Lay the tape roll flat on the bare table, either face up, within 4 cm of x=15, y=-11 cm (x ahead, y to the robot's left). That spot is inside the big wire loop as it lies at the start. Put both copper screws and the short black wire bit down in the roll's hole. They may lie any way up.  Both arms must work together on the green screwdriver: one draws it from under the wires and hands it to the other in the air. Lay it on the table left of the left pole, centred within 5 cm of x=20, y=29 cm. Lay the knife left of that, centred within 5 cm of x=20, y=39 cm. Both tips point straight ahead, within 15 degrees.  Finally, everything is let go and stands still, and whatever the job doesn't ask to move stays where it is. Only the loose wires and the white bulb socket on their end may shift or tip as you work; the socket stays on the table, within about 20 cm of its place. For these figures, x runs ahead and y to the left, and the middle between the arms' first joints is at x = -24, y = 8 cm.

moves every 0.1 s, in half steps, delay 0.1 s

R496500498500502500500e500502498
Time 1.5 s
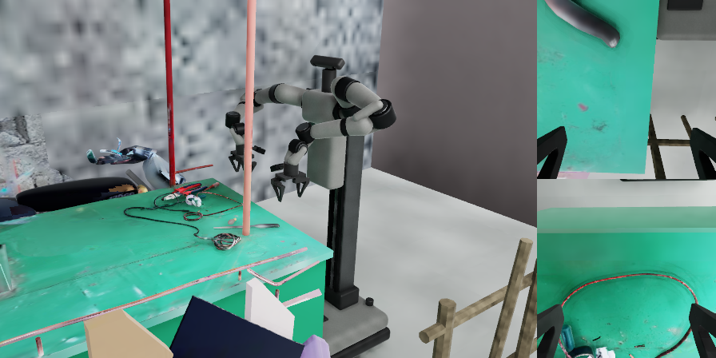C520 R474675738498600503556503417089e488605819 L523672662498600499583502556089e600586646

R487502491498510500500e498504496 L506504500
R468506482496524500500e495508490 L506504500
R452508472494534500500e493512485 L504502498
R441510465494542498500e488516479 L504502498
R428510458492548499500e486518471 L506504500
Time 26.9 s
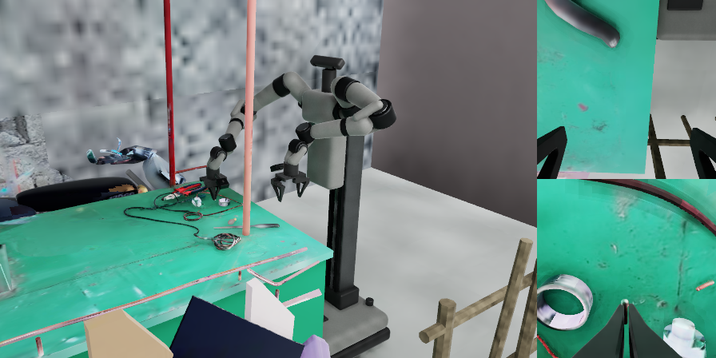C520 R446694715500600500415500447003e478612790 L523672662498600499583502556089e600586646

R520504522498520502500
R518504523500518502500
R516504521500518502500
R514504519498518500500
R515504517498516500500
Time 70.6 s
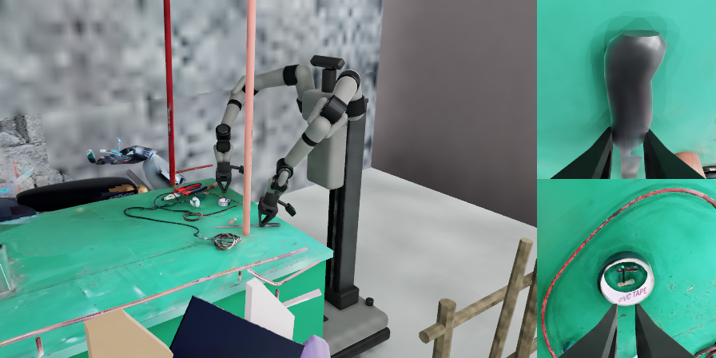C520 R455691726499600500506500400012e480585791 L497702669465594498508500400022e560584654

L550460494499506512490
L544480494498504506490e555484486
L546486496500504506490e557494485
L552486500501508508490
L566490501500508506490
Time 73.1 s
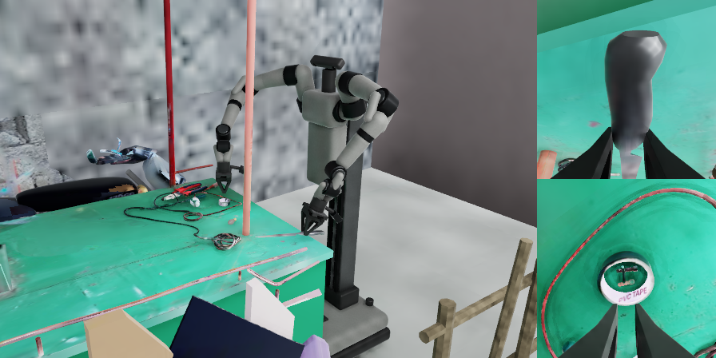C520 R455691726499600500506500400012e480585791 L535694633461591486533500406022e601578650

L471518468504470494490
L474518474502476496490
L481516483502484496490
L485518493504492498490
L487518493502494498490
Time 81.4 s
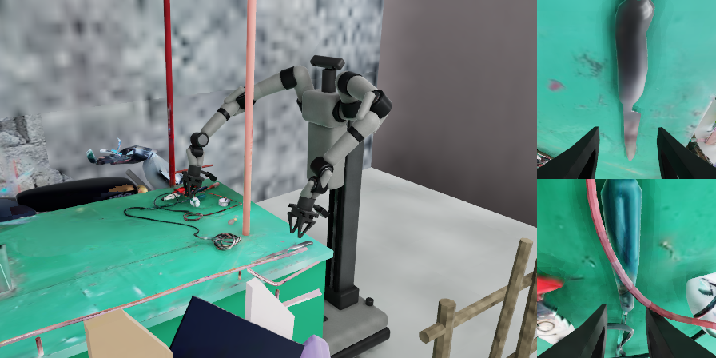C520 R415698731476596485554500416027e477596777 L527691625471594480556500417042e595579649

R496510498
R496508496
R498508496
R498508496
R498510496
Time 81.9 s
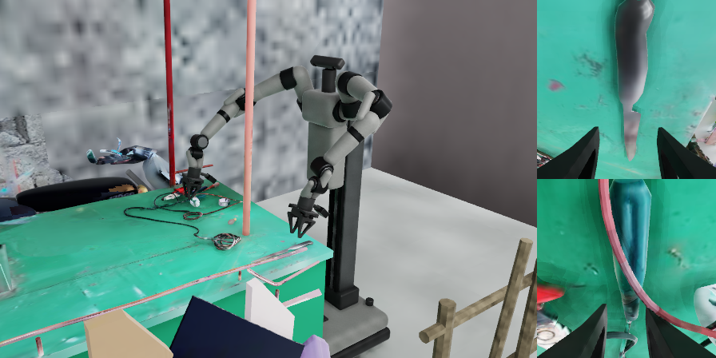C520 R414700731476596485554501416027e477598776 L527691625471594480556500417042e595579649

R498510496
R498510496
R500510496
R500512496
R502510496
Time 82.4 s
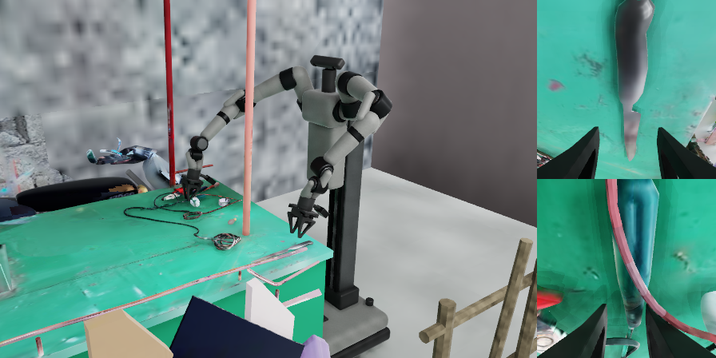C520 R413702731475596485554501416027e477599775 L527691625471594480556500417042e595579649

R504510496
R504506496
R504504496
R502504496
R502504498
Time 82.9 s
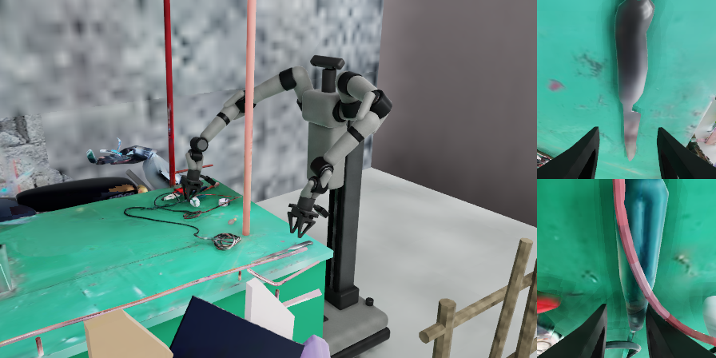C520 R413703731475596485554501416027e477600774 L527691625471594480556500417042e595579649

R504504496
hold
hold
hold
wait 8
R498500502500500500473
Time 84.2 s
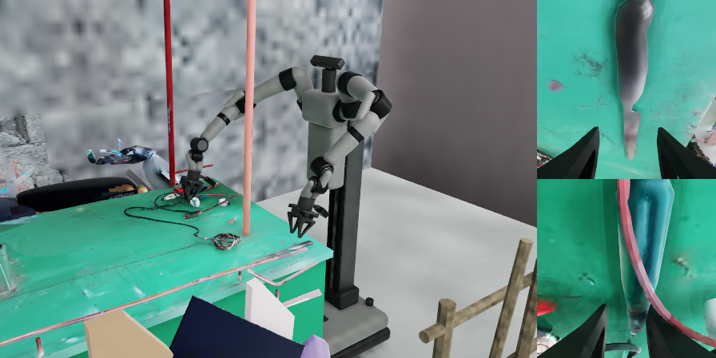C520 R413703731475596485554501416027e477600774 L527691625471594480556500417042e595579649

R498500500500500500473
R500498500500500500487
R498498500498500500490
R498498502500500502490
R496498502500502502490
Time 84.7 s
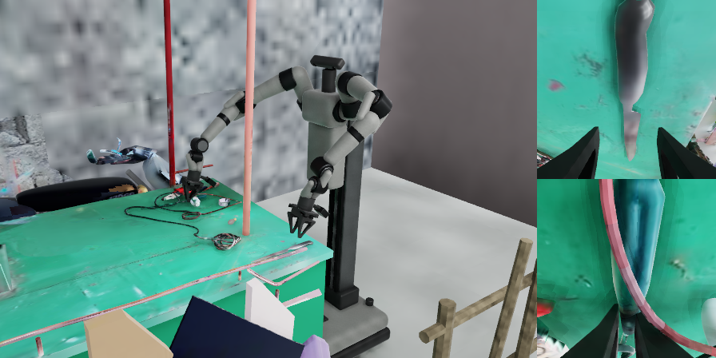C520 R414703731476596484554500416010e477601774 L527691625471594480556500417042e595579649

R498498500
R498498502
R498498502
hold
hold
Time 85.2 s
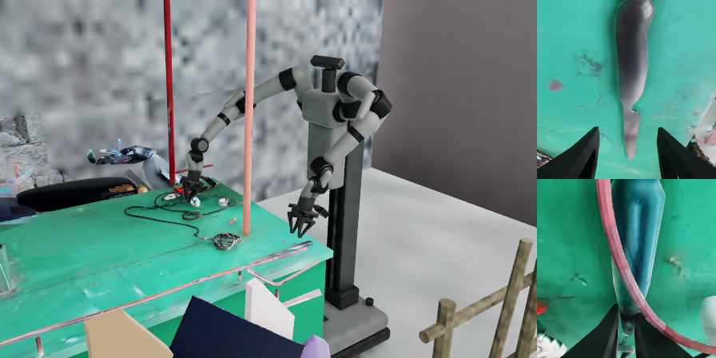C520 R414703730475596484554500416010e477601774 L527691625471594480556500417042e595579649

hold
R497498514502484498490
R498498524502468498490
R506498530502474496490
R518500525500484496490
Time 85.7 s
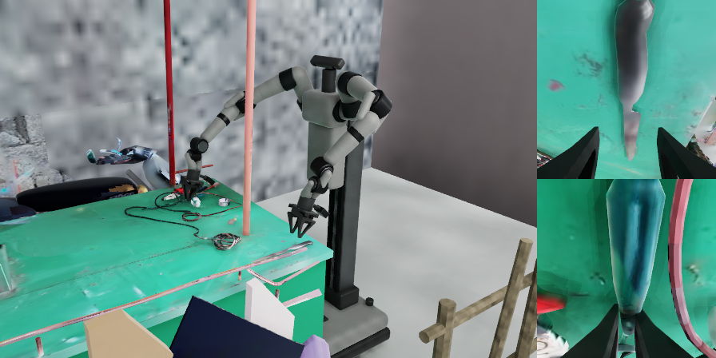C520 R413703733477596482564501423010e477600774 L527691625471594480556500417042e595579649

R518498527500486498490
R516498521500488498490
R518498519502494498490
R522498518
R522498520
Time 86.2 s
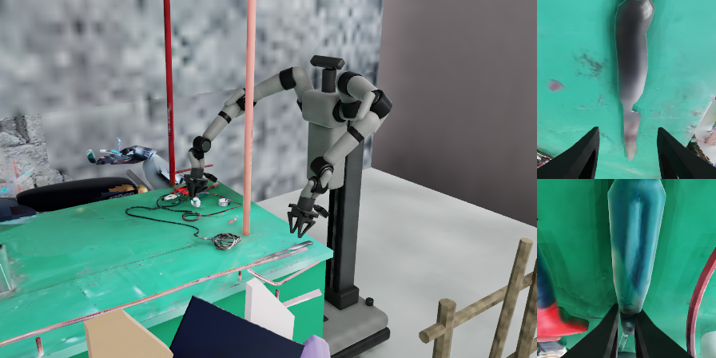C520 R419703739481596481571500430010e477598780 L527691625471594480556500417042e595579649

R520498522
R520498522
R520498522e505490536
R520498522e505492534
R518494523
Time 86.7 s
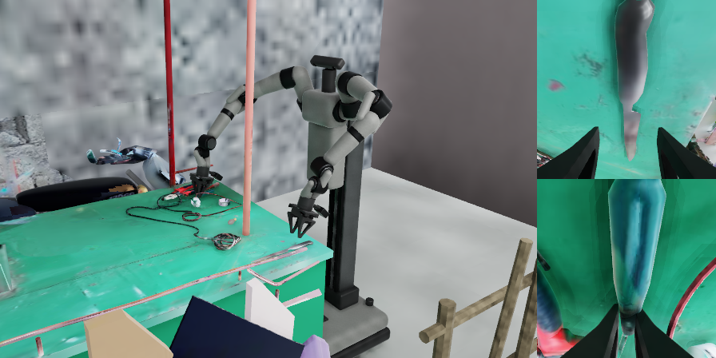C520 R424703743481596481571500430010e478594787 L527691625471594480556500417042e595579649

R520498522
R522498522502500498490
R518494521
R520494520
R518494521
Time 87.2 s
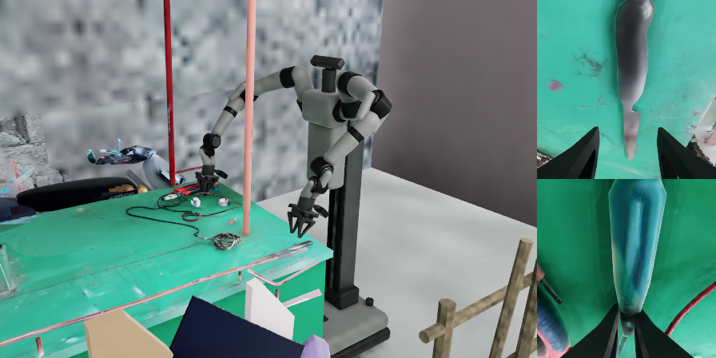C520 R430703748482597482571500430010e480592793 L527691625471594480556500417042e595579649

R518494519502502500490
R518490519502502498490
R517488517504500498490
R518486519504500498490
R520486518504500496490
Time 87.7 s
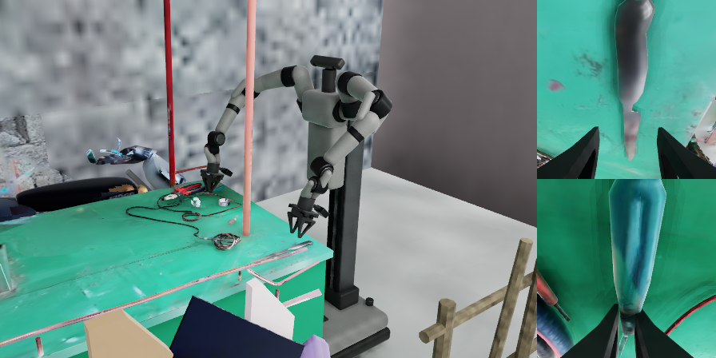C520 R435702753483597483571500429010e482589797 L527691625471594480556500417042e595579649

R520488520504500496490
R520488520506500496490
R520488518
R519486517504500498490
R520486518506500496490
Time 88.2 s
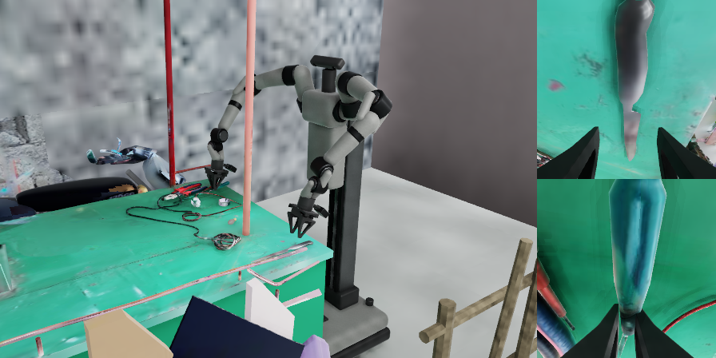C520 R441700757487598486571500430010e484585800 L527691625471594480556500417042e595579649

R520486518506500496490
R517484517504500496490
R520486518504500496490
R520486520506500496490
R522486518506500496490
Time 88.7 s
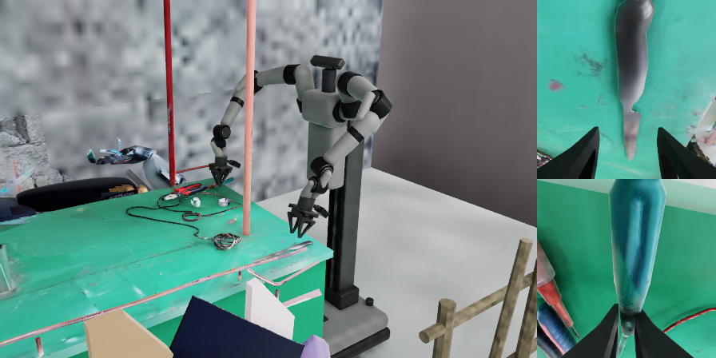C520 R447697762491599491571500430010e486581803 L527691625471594480556500417042e596579649

R519486517506500496490 L497498510504498502500
R520486518 L494496521508498503500
R520486518504500496490 L490492527510498505500
R520486520506500496490 L490492529512498505500
R519484517506500496490 L492492527512498503500
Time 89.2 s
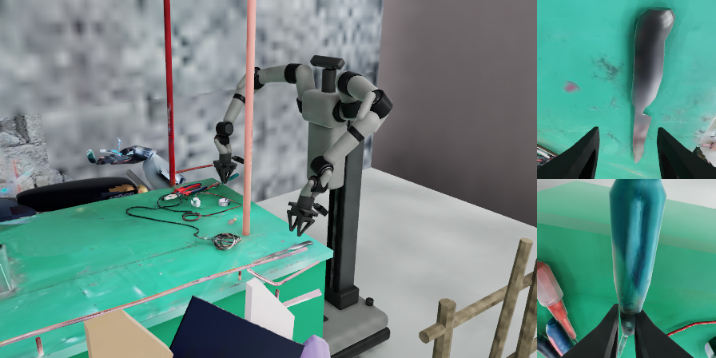C520 R451694766494600494571500430010e488578806 L527691628470594485557505418042e596579649

R521486516506500496490 L492492527510500503500
R520486518506500496490 L488490527510500505500
R513484509500500502490 L486488529510498505500
R506482500494500506490 L488488529510498505500
R502480494491498509490 L488488529512498505500
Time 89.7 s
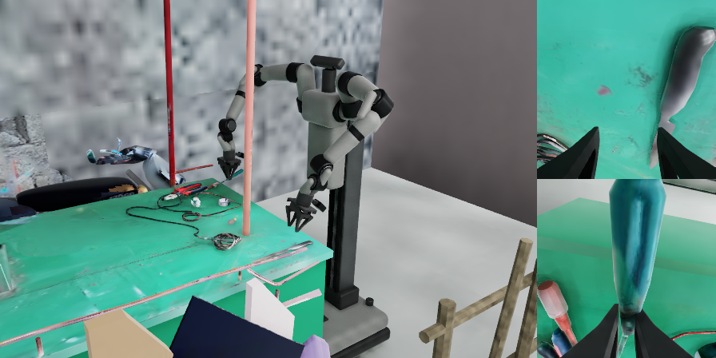C520 R457691769497600496571500430010e491575808 L525690635467594492557513419042e597578649

R498480494491498509490 L488488527512498505500
R500480494491498509490 L486488529512498505500
R502480494491498509490 L486490531512500505500
R502484496494500506490 L490492523508500503500
R501488490494500502490 L492492523508498503500
